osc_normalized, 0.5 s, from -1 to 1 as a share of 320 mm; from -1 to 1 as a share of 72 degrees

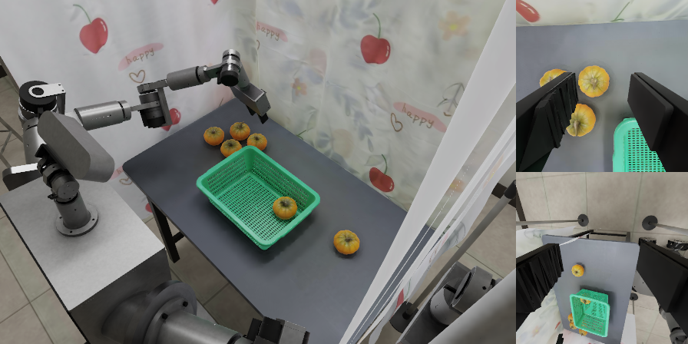R 283 -519 398, 28 0 -96, -96 -4 -28, 72. L 627 250 188, 36 -1 -93, -4 -100 -1, 46. Camera -75 -477 1065, 45 47 -76, 72 -69 0

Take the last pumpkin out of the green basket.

[0.000, 0.000, 0.000, 0.000, 0.000, 0.000, -1.00, -0.118, -0.308, -0.083, 0.018, 0.047, -0.423, -0.29]
